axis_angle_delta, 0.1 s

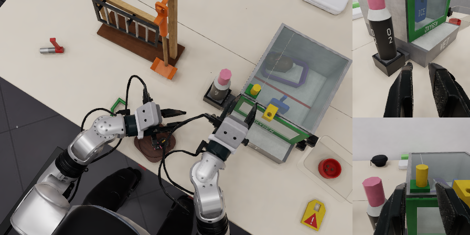R 387 -62 186, 100 0 1, 0 -100 -1, 33. L 305 46 101, 67 -72 -20, -73 -68 -1, 18. Camera 145 -36 849, 20 12 -97, 52 -85 0

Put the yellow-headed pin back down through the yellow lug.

right position: 0.2 -0.1 -0.3; rotation: -0.43 0.69 -0.58 0.8; gripper: 3.3
left rotation: 0.86 -0.51 0.10 0.1; gripper: 1.9
